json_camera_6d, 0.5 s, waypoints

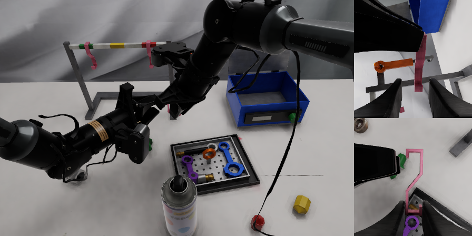R 3 -18 523, -32 57 76, 73 -37 58, 17. L -54 -27 534, 67 -43 60, -11 75 65, 29. Camera 480, -5 -73 -68
{"right": {"position": [0.003, -0.018, 0.523], "rotation": [-0.611, -0.734, 0.298, 0.726, -0.368, 0.581], "gripper": 0.017}, "left": {"position": [-0.054, -0.027, 0.534], "rotation": [0.730, 0.508, -0.457, -0.111, 0.748, 0.654], "gripper": 0.029}}

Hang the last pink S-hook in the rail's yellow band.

{"right": {"position": [0.003, -0.020, 0.522], "rotation": [-0.606, -0.735, 0.304, 0.729, -0.361, 0.581], "gripper": 0.002}, "left": {"position": [-0.050, -0.019, 0.537], "rotation": [0.716, 0.528, -0.457, -0.129, 0.743, 0.656], "gripper": 0.030}}
